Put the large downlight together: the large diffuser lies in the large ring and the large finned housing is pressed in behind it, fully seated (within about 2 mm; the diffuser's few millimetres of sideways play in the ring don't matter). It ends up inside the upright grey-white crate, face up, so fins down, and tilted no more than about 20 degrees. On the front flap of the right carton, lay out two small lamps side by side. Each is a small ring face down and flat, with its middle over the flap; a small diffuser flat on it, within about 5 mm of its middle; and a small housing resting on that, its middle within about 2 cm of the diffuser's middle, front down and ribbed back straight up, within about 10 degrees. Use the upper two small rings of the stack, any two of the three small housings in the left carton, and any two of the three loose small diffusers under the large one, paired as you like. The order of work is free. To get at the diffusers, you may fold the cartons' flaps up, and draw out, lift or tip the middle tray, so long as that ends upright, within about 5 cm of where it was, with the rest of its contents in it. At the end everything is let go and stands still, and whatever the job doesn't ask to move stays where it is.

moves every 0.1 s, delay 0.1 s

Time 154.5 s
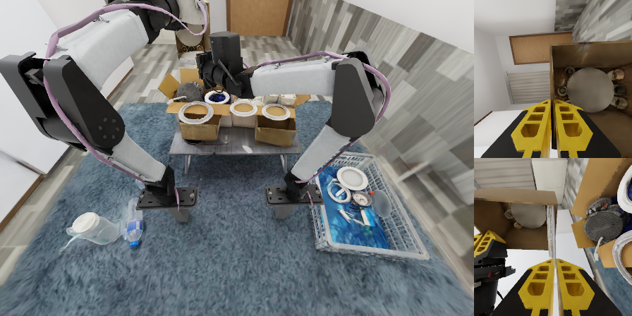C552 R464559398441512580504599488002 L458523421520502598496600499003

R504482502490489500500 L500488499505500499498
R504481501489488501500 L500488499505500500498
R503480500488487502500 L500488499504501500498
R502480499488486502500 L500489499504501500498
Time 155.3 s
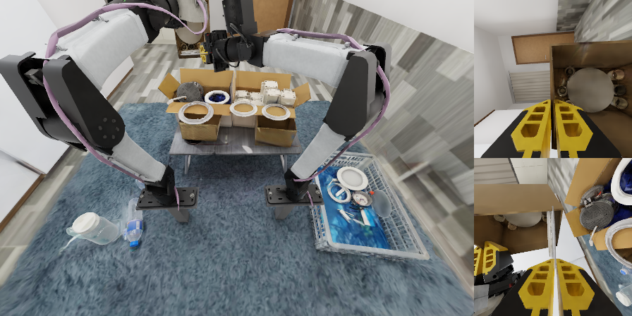C552 R468552400428529562511594469002 L458521421520500598496600501003

R497488499493492503500 L500494500
R496490499495494503500 L500494500
R497491500497496503500 L500494500
R497492500498498503500 L500494500
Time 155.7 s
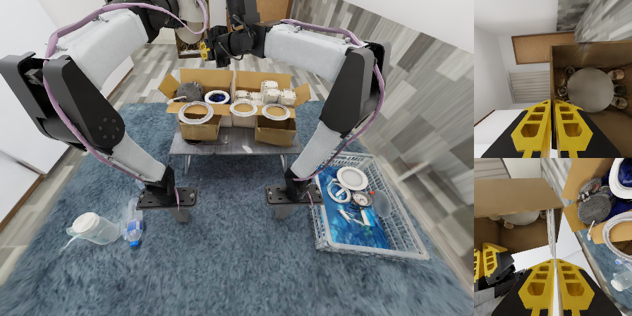C552 R468551400424533556513592464002 L458521421520500598496600501003

R497493501 L500494500
R497493502 L500494500
R498492502 L500494499
R498493502 L500495499
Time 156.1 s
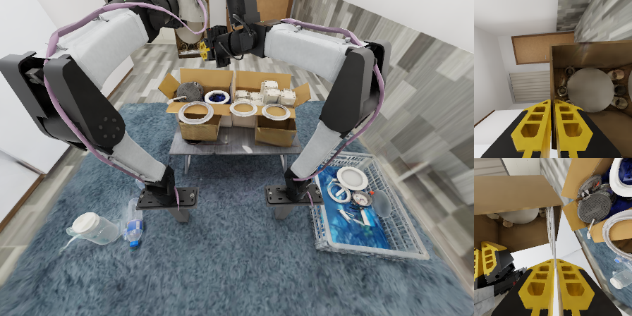C552 R468551400423533555514592464002 L458521421520500598496600501003

R498493502 L499495499
R498494502 L499496499
R498493502 L500496499
R498494502 L500496499
R498494502 L500496499
R498494502 L499496499
R498494502 L500496499
R498494502 L500496499
R498494503 L500497499
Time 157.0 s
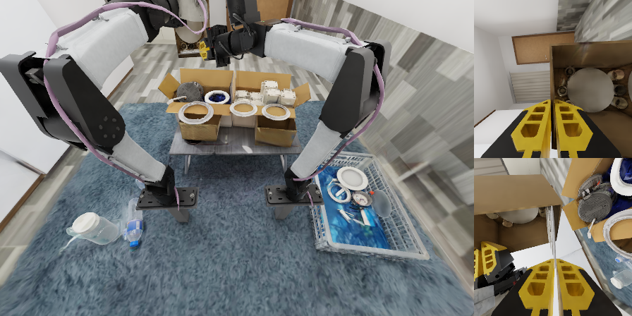C552 R468550400423532554513592463002 L458521421520500598495600501003

R499495502 L499497499
R500496502 L500498499
R500497501 L500498499
R500497501
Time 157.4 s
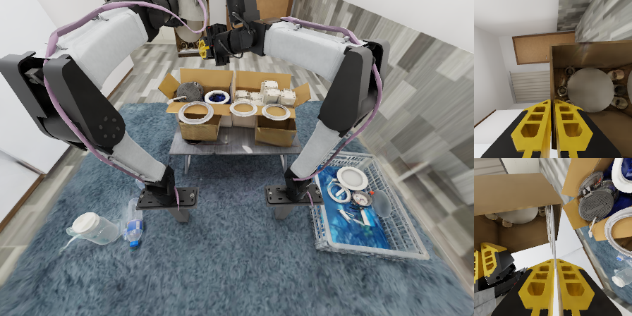C552 R467550400422532554512592462002 L458521421520499598495600502003

R500496501 L499498499
R500497501 L499498499
R500496501 L500498499
R500497501 L500498499
R500497501 L500498499
R500496501 L500498499
R500497501 L500498499
R502496498 L499498499
R503495495502501500500 L500498499
R506494487503501500500 L500498499
R510493478504501500500 L500498499
R516492468504501501500 L500498499
R517490460504501501500
R516492459504501500500
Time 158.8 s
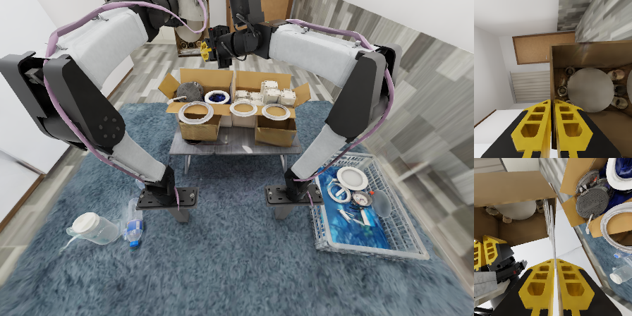C552 R470549394422532553512592463002 L458520421520499598495600502003

R515495461503501500500
R507513473503499498500
R500529483503497496500
R497527494503498496500
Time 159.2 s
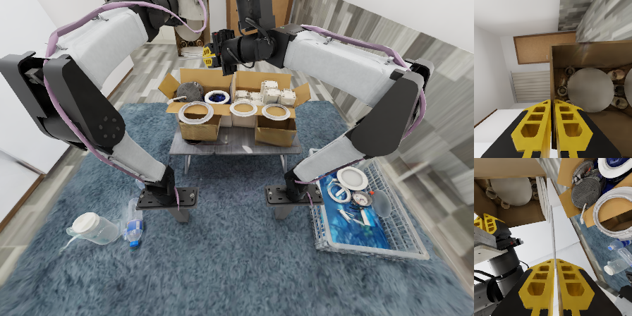C552 R473550381420532551514592464002 L458520421520498598496600503003

R491527499505496496500
R487523502507494497500
R483531504507492496500
R482536504506491496500
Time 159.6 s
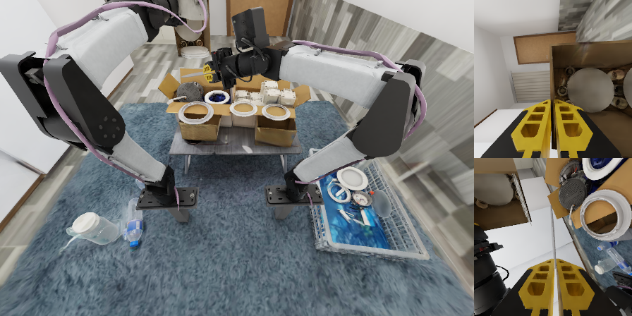C552 R472561381421538548521591463002 L458520421520498598496600503003

R483530502506491497500
R486519501507492499500
R488511501508494501500
R490509501507495501500
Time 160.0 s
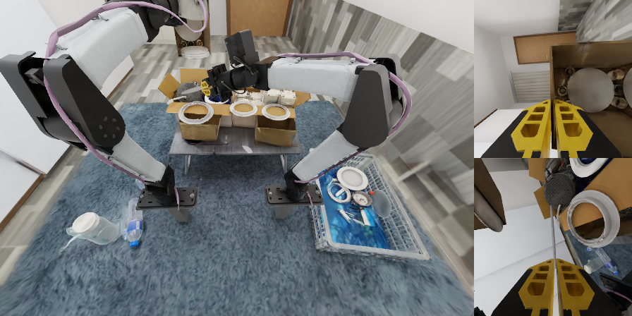C552 R468573382420543542529589464002 L458520421520498598496600503003

R491509501506496501500
R492509501506497501500
R493508501505497501500
R494506500505498501500
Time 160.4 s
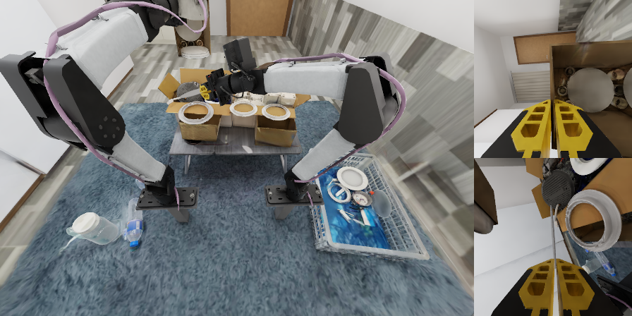C552 R466577383419542541530589466002 L458520421520498598496600503003

R494505500505498501500
R495505500505498501500
R495505500505498501500
R495505500504498501500
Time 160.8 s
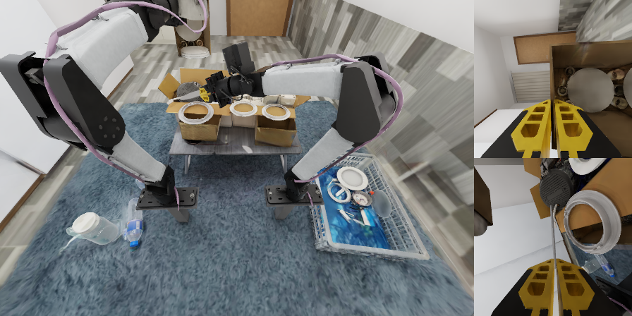C552 R465579383419542540530590467002 L458520421520498598496600503003

R496503499504499501500
R496501499504499501500
R497500499504499501500 L500502501
R497499499504499501500 L500502501
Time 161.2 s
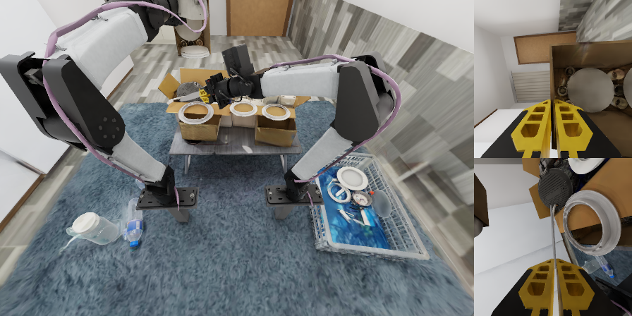C552 R465580383419542540530590468002 L458519420520498598496600503003

R497500499504499501500 L500502501
R497500499504499501500 L500502501
R497500499504499501500 L500502501
R497501498503499501500 L500502501
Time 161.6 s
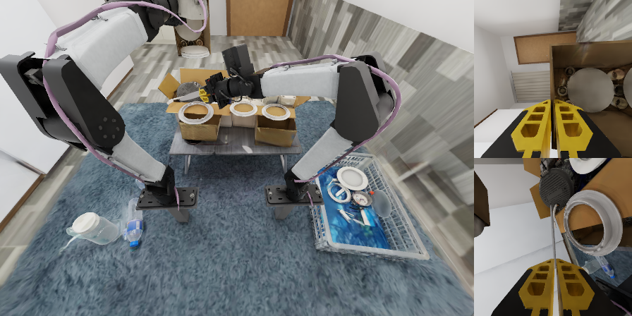C552 R465580383418541540530590468002 L458519420520498598496600503003

R498501498503499501500 L500502501
R498501498503499500500 L500502501
R498501498503499500500 L500502501
R497501498503499501500 L500502501
R498501499503499501500 L499502501
R497501498503499501500 L500502501
R498501498503499500500 L499502501
R498500498503499500500 L499502501
R498501499503499500500 L499502501
R498500498503499500500 L499502501
R498500498503499500500 L499502501
R498501499503499500500 L500502501
R498501499503499500500 L500502501
R498501498503499500500
R498500498503499500500
R498501499503499500500
R498501498503499500500
R498501499503499500500
R498500498503499500500
R497504498504500500500
R497506498504500499500
R496512497505502498500
R496516497506503497500
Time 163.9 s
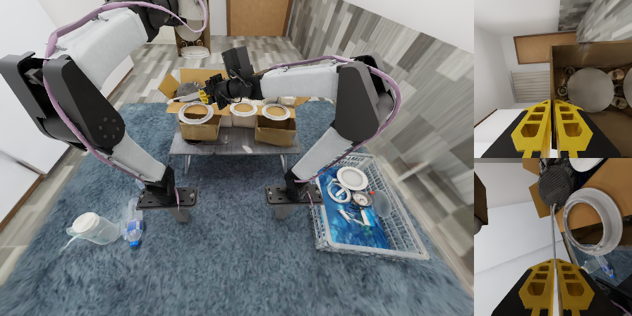C552 R464581383418542540530590468002 L458520420520498598496600503003

R497519498507504496500
R497518501507505496500
R498515503508506497500
R499513504508505498500
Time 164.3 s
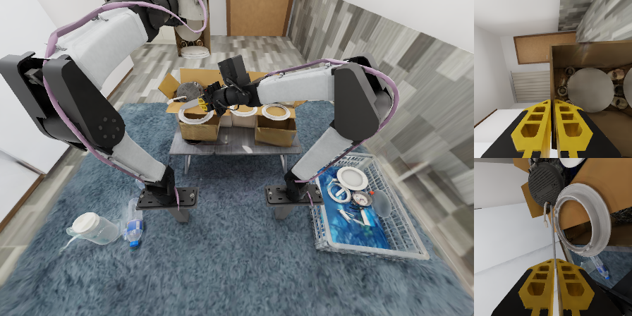C552 R463587381421545541534589469002 L458520420520498598496600503003

R500507504507504499500
R500505506506503500500
R499504505506503500500
R499504504505502500500
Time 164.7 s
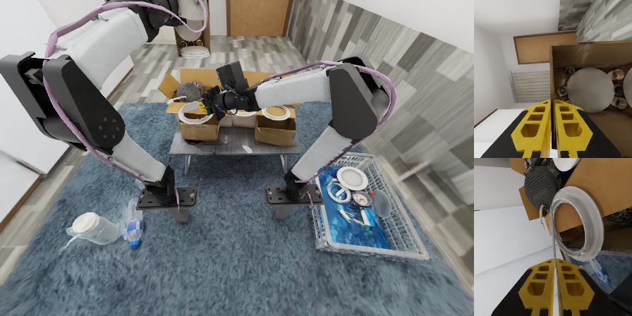C552 R463590381422545544534589470002 L458520420520498598496600503003

R498506504505502500500
R497505505505501500500
R496503506505501500500
R496502506504501500500
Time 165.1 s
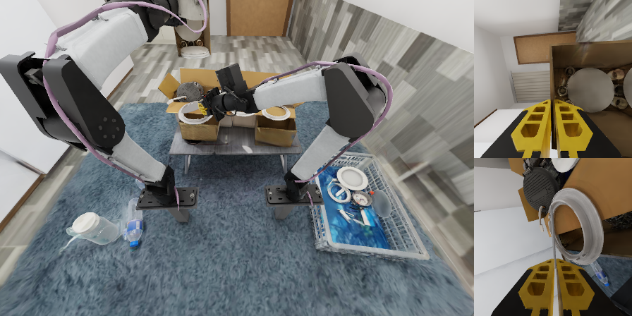C552 R462592382423545545534589470002 L458520420520498598496600503003

R496499506505501500500
R496497506505501501500
R497497505504501500500
R498497504504501500500
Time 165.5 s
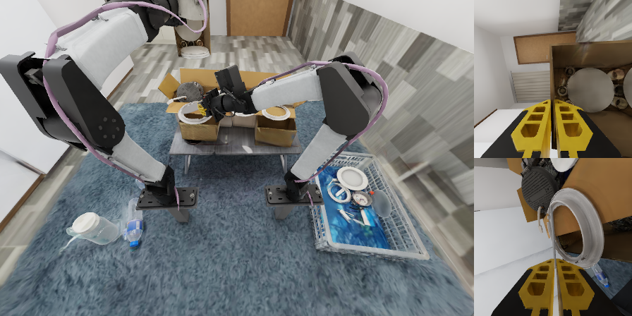C552 R462593383423545545534589470002 L458520420520498598496600503003

R499496504504501500500
R499496504504501500500
R499496504504501500500
R499496503504501500500
R498496503504501500500
R499496503504501500500
R499496504503501500500
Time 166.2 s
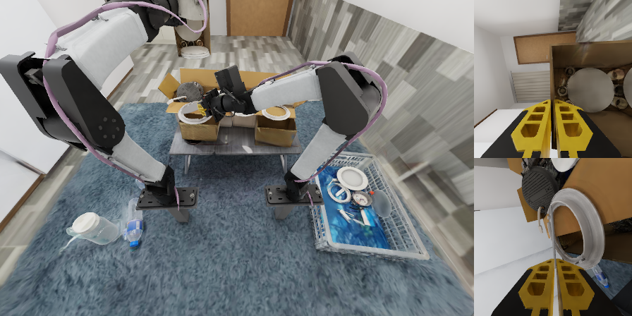C552 R461593383423545545534589471002 L458520420520498598496600503003

R499496503503501500500
R499496503503502500500
R499496503503502500500
R499496503503502500500
R499496503503501500500
R499496503503501501500
R498496502
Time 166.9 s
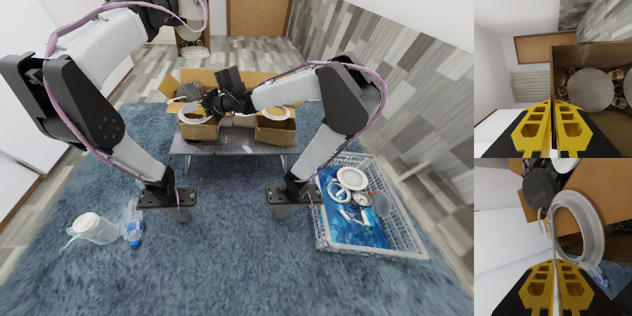C552 R462593383423545546534589471002 L458520420520498598496600503003

R498496502
R498496502
R499496502
R499496502
R499496501
R499497501
R499497501
R499497501
R499497500
R499497501502500500509
R499497500502500500509
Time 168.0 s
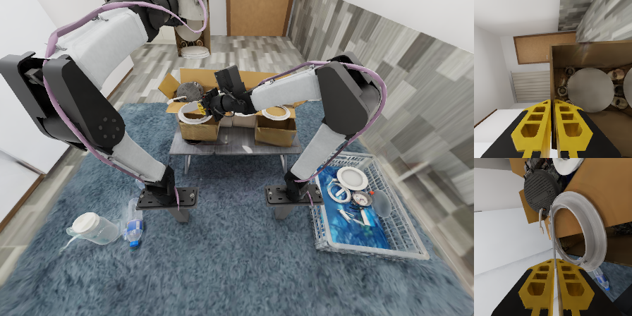C552 R461593384423544547534590472002 L458520421520498598496600503003

R499498500501500500506
R499498500
R499498500
R499498500
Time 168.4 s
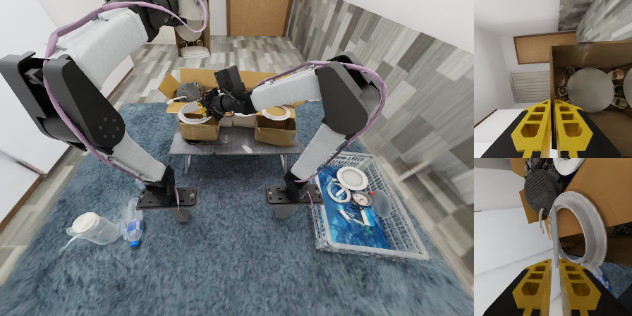C552 R461593384423544547534590472009 L458520421520498598496600503003

R500498499499500498500
R502497498497500496500
R505497495493500493500
R508500492490500490500
R514501487491500491500
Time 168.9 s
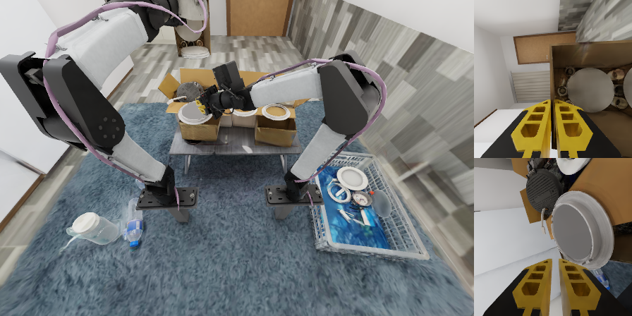C552 R461591384424546546536589470009 L458520421520498598496600503003

R518501482493500493500
R523494478495500495500
R524484476496500497500
R519485481498503497500
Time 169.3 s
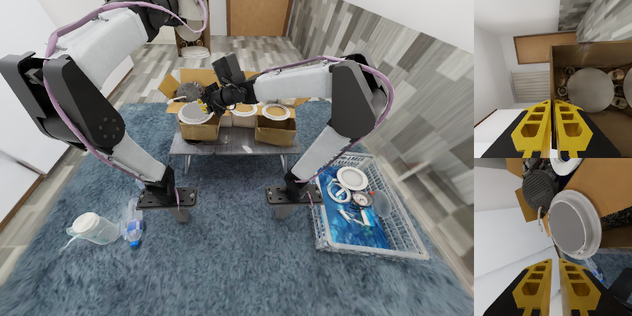C552 R464588380426552544540585467009 L458520421520498598496600503003

R513491486498506497500
R507489491499513498500
R506482495501519499500
R507470498504524500500
